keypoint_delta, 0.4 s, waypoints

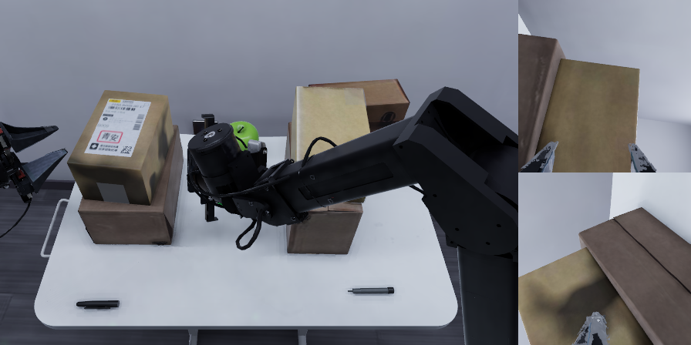R -100 538 486, -44 47 76, -2 85 -53, 0. L -338 533 510, 75 7 66, 0 -99 11, 45. Camera 698, 2 76 65, 100 -2 0

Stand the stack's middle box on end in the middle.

R498501500500493503499493504 L501504499500500499500500499
